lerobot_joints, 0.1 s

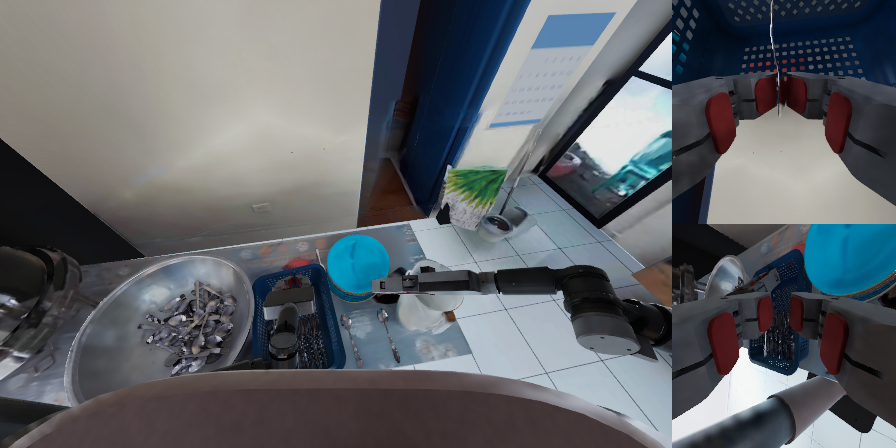R joints -87 40 -148 134 30 -40 -121, 358 -121 313, 25 72 -64, 20 -69 -70, 25. L joints -82 -114 150 -49 69 67 82, 479 166 111, 70 12 -71, -13 99 5, 11. Torso joints 279. Base. Head 0 50. Camera 78 0 943, 63 0 -77, 0 -100 0
{"right_j1.pos": -87.0, "right_j2.pos": 40.0, "right_j3.pos": -148.5, "right_j4.pos": 133.9, "right_j5.pos": 30.2, "right_j6.pos": -39.6, "right_j7.pos": -120.6, "right_grip.pos": 23, "left_j1.pos": -82.5, "left_j2.pos": -113.9, "left_j3.pos": 149.8, "left_j4.pos": -48.5, "left_j5.pos": 69.2, "left_j6.pos": 66.7, "left_j7.pos": 82.5, "left_grip.pos": 11, "t1.pos": 278.6, "forward.pos": 0.0, "left.pos": 0.0, "turn_left.pos": 0.0, "pan.pos": 0.0, "tilt.pos": 50.3}

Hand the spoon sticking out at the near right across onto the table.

{"right_j1.pos": -87.0, "right_j2.pos": 40.0, "right_j3.pos": -148.5, "right_j4.pos": 133.9, "right_j5.pos": 30.2, "right_j6.pos": -39.6, "right_j7.pos": -120.6, "right_grip.pos": 30, "left_j1.pos": -81.6, "left_j2.pos": -114.8, "left_j3.pos": 148.1, "left_j4.pos": -49.4, "left_j5.pos": 70.8, "left_j6.pos": 66.3, "left_j7.pos": 84.0, "left_grip.pos": 10, "t1.pos": 278.6, "forward.pos": 0.0, "left.pos": 0.1, "turn_left.pos": 0.0, "pan.pos": 0.0, "tilt.pos": 50.3}
